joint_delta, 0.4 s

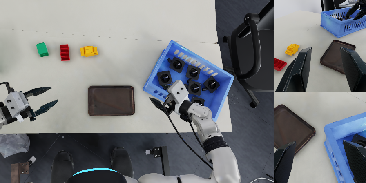R joints -21 -102 34 -6 83 4 35, 284 -219 128, 56 58 -59, 67 -74 -9, 63. L joints -12 57 11 -16 -51 21 -52, 275 125 180, 44 -89 -14, -89 -45 1, 39. Camera 141 3 860, 20 -19 -96, -6 -98 18

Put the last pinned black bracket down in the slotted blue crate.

R583372554343531240437499 L500500500500500500500501
